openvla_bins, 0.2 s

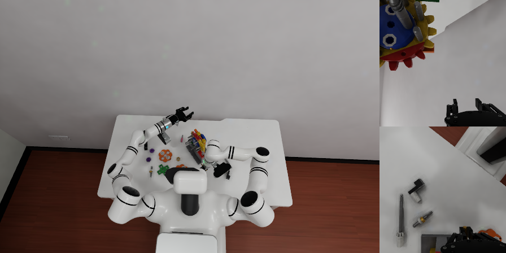R 92 249 1301, -4 45 89, -82 49 -29, 9. L -4 -88 1283, 79 -47 40, -61 -66 44, 42. Camera 1373, -2 -50 -87

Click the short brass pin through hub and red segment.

107 116 111 130 138 154 0 128 128 128 128 128 128 169
